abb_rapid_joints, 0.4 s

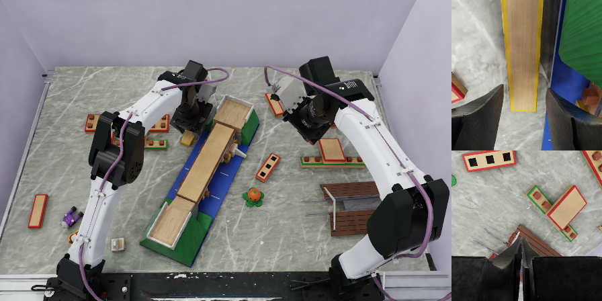R joints 16 89 85 -65 -2 -32, 325 -224 202, 37 14 -92, 72 -67 18, 0. L joints -28 141 121 -56 1 -2, 462 75 26, 26 -14 -96, -42 -91 2, 46. Camera -189 9 974, 52 -4 -85, -2 -100 3
T_ROB_R: MoveAbsJ [15.8,89.5,85.4,-64.6,-1.9,-32.4], vmax, fine, tool0;
T_ROB_R: g_MoveTo 0.0;
T_ROB_L: MoveAbsJ [-27.9,140.9,121.3,-55.8,0.9,-1.8], vmax, fine, tool0;
T_ROB_L: g_MoveTo 45.7;

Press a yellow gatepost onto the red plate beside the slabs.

T_ROB_L: MoveAbsJ [-27.7,140.9,119.5,-55.3,0.8,-2.1], vmax, fine, tool0;
T_ROB_L: g_MoveTo 46.1;
